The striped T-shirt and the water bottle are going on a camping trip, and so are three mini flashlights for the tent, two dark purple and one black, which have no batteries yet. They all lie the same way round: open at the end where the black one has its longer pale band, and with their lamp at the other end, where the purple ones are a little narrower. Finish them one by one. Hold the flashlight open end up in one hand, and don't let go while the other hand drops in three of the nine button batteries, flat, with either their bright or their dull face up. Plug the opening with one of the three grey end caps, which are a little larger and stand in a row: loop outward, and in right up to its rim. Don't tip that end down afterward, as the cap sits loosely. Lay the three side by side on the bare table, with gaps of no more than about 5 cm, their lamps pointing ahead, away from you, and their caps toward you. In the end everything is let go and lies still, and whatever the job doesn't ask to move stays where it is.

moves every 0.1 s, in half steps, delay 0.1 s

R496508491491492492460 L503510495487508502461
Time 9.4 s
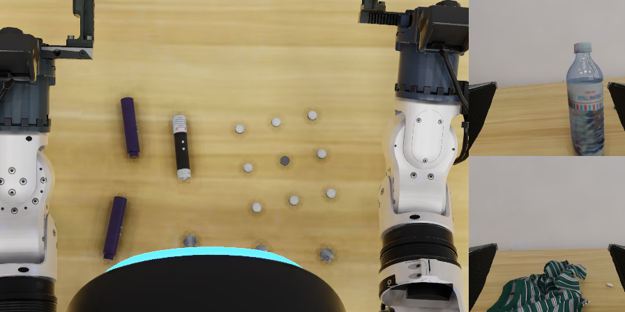C573 R546665353506459591600501494084e541679265 L461665346502467594600509501084e461682255

R490518480483484484460 L506522491473516503461
R483520472476476479460 L511524488465522503475
R481516472474474478468 L513524488463522503494
R481514472474474476480 L513526486463524503500
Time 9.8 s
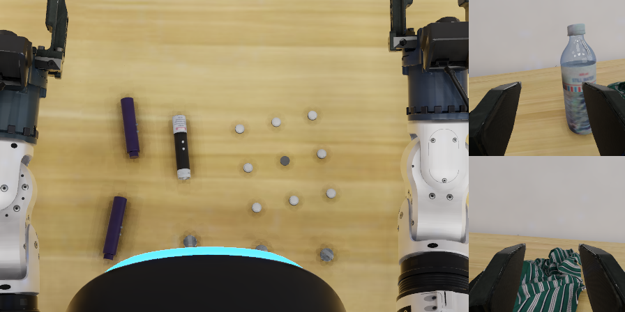C573 R544670348491472596599489506028e545680259 L462670344512485598599512490045e458681252

R481516472474474478492 L513528486463524503500
R484520470474476478500 L511528484461524502500
R486522469474476478500 L507530483461522502500
R486522469474476478500 L507528483461520502500
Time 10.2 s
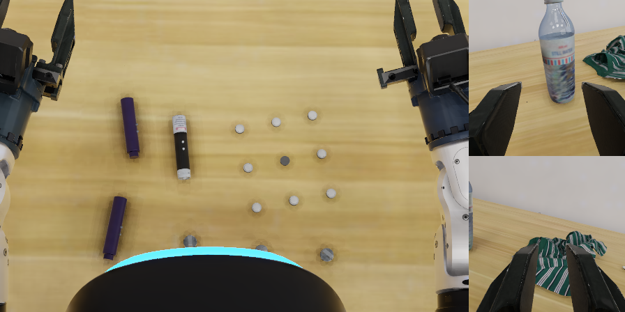C573 R540674343472490596594477525020e551680252 L465676341527508596596510472045e452680252

R488522467472476478500 L507528483463520503500
R488522467472476478500 L508528481461520502500
R490524467472476478500 L510528482461522502500
R490526467472478478500 L510530480461518502500
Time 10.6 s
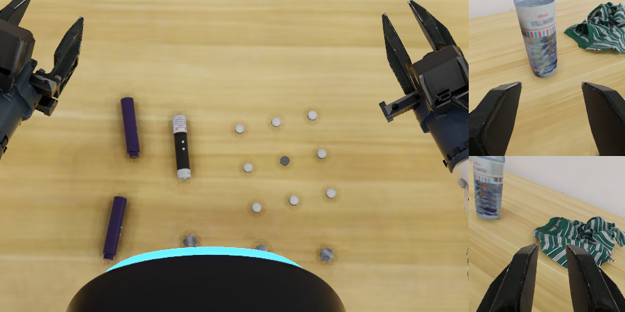C573 R537678337457511590585470544020e558677249 L467681339539530587591505458045e446678255

R493526466472478478500 L511534478460514504500
R493526464472478478500 L516536473462498505500
R495526464472478476500 L520540469464486509500
R495526466470478476500 L523542466464476509500
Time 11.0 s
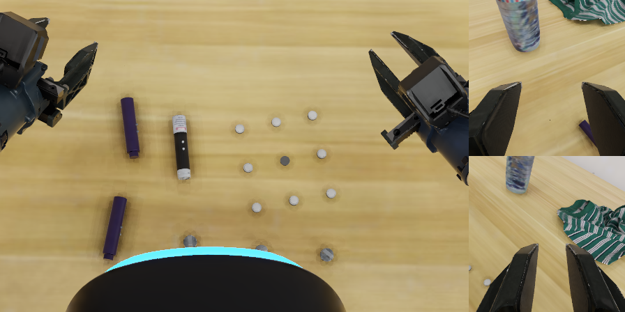C573 R534683331447532579572467561020e565673249 L471687334539549578590498456045e446677260

R495526466470478476500 L523544466463474513500
R495526466472478478500 L519546465462474515500
R495526464472478478500 L517546465464474517500
R495526466472478476500 L524546460462476515500
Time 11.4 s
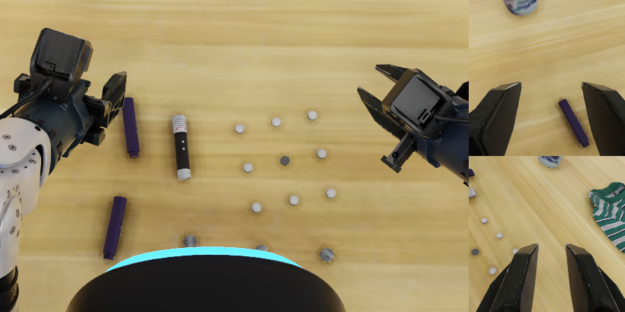C573 R532688325442552563556469577020e570668252 L474694330520567572596499473045e455679264

R495524466472480476500 L544540456460480504500
R497526465470480476500 L535536460465480503500
R499526465470480476500 L531528467471484502500
R498526467472480476500 L512516482485492505500e493496505
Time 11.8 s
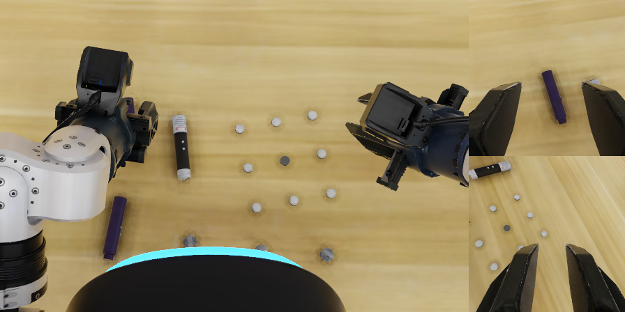C573 R529692318443570543538476589020e573664257 L479701324508581559599500486045e459679267

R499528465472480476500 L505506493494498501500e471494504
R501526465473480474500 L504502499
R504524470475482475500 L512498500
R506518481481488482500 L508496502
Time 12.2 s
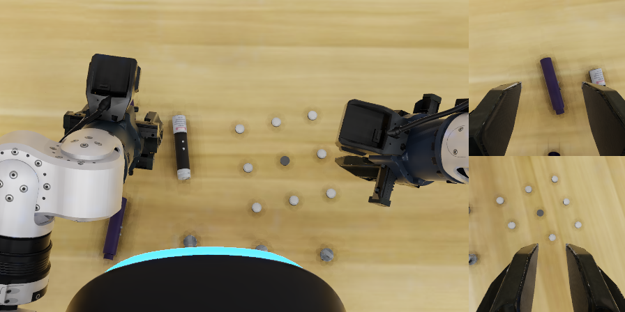C573 R526696312448583522521488597020e574660264 L480702322507582556599500487045e456678267

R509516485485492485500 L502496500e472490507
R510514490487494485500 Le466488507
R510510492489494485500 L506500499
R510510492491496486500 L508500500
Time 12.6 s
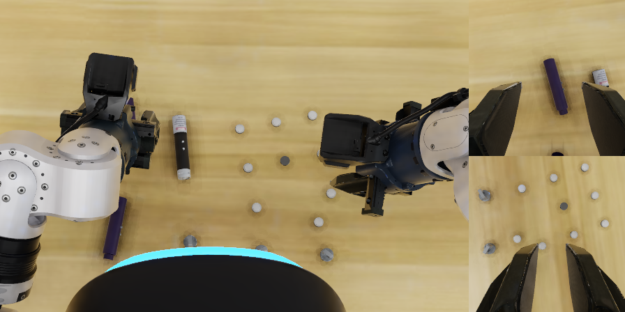C573 R526699308454588510512495599020e574658268 L481701322508582556599500486045e453677268

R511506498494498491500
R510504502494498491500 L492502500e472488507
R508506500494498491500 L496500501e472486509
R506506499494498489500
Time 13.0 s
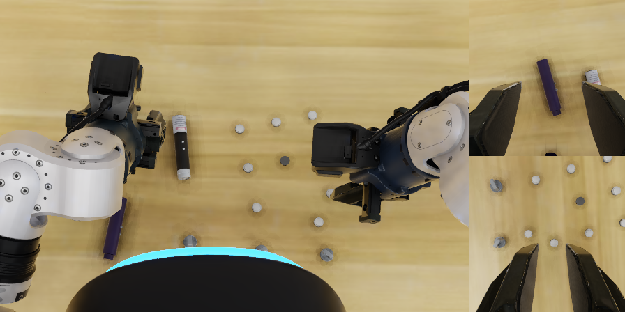C573 R526701306458591502507500600020e573657271 L480701323507582557599501487045e452677268

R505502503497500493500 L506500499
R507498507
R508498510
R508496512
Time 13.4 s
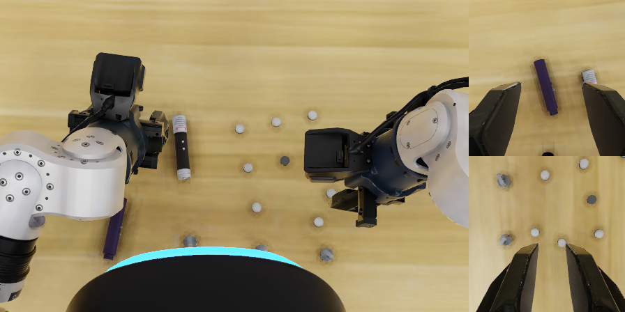C573 R525702304461592499505503600020e572657272 L481701322508582556599499487045e451676269

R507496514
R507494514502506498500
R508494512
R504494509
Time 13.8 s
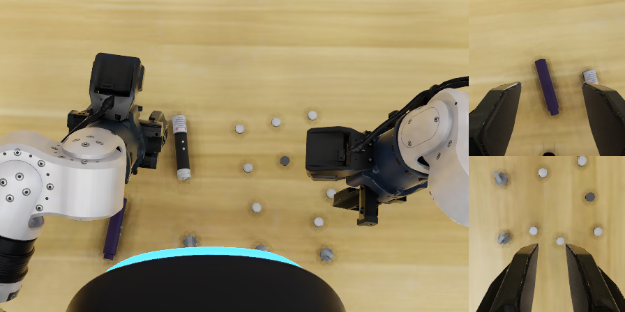C573 R526702305462592500506503600020e572657272 L481701323508582556599499487045e450676269

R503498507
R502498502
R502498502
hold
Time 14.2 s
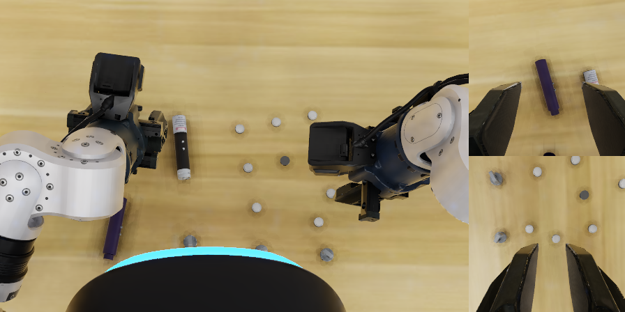C573 R526701306462592501507502600020e573656273 L481701323508582556599499487045e450676269

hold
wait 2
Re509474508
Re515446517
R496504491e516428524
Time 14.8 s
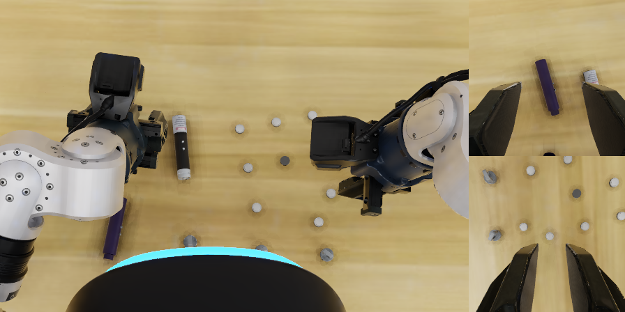C573 R527700308463593504507499600020e573652274 L481701323508582557599499487045e450676269

R493510486493500503500e509426524
R499512484493502503500e504420523
R508508491496504501500e497412524
R509506496496508501500e489412526
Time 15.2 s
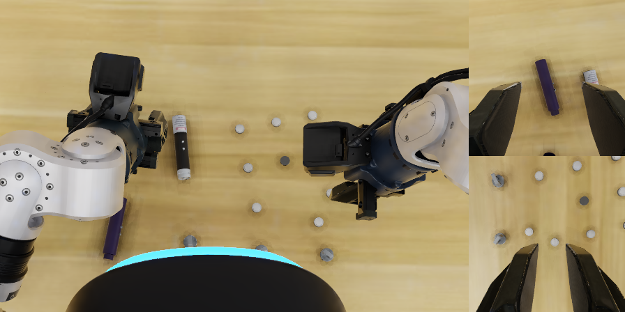C573 R525701305462592499502502600020e574641279 L481701323508582557599499487045e450676269

R512502502498512500500e488430520
R516498509502514500500
R516496513504512499500
R508488522508508500500
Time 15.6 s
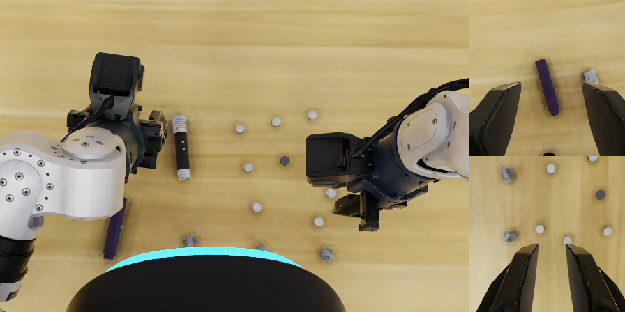C573 R527703304462592497505505600020e573634281 L481701323508582557599499487045e450676269

R503488517506504499500
R502490513
R504494509
R503496505
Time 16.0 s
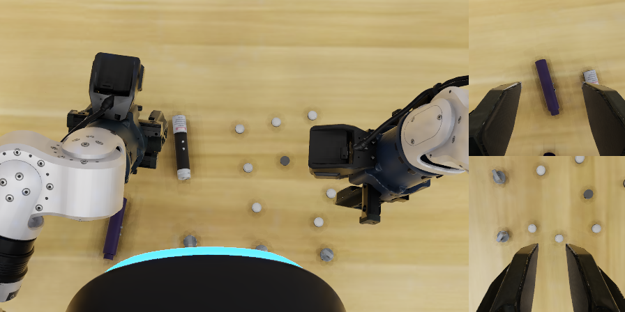C573 R527702305462592500506503600020e573632281 L481701323508582557599499487045e450676269

R501498504
R501498504
hold
hold
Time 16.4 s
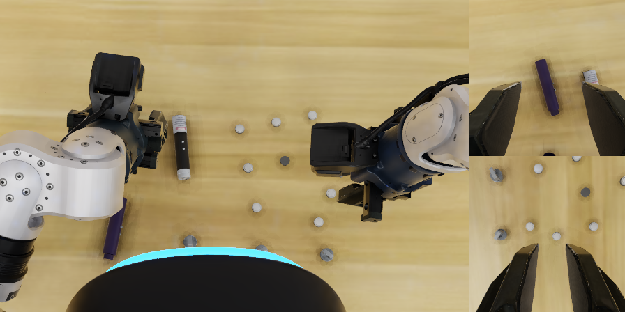C573 R527701306462593500507503600020e573631281 L481701323508582557599499487045e450676269

hold
L497516504500500500482
L495532507500498502482
L485544511499496504491
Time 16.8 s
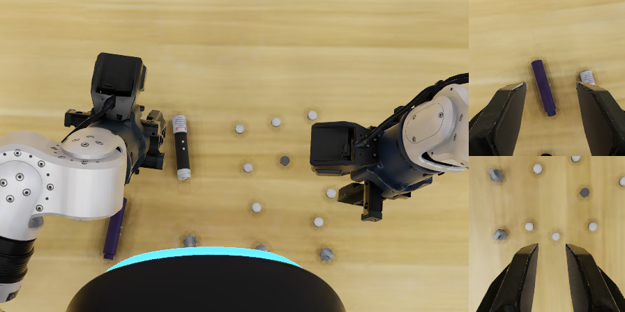C573 R527701306462593500507502600020e573631282 L481703323510582557599498486029e450676268

L485546511
L490542508
L493538507
L495524503
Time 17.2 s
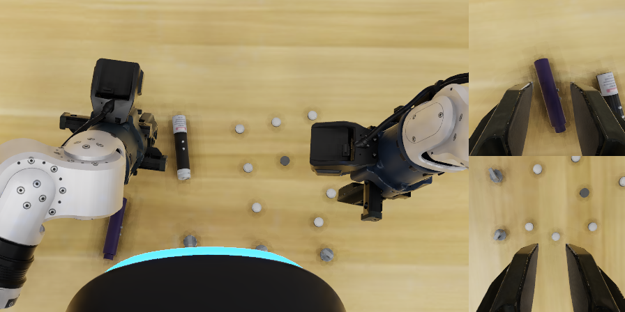C573 R527701306462593500507502600020e573631282 L480710325509582556599498487028e449676267

L494512501
L494506499500498502472
L494504499500498502472
L496504499500498502486
